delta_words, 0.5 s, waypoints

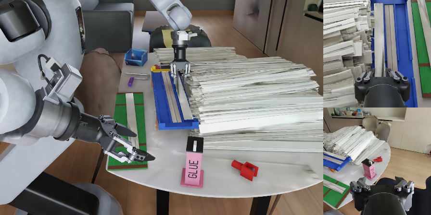R -36 368 495, 71 59 40, 48 2 -88, 90. L 85 530 1140, 2 96 -26, -100 0 -8, 33. Camera 604, 0 48 88, 100 -1 0

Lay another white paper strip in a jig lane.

L right 1 down 11 tipaway 0 close 11
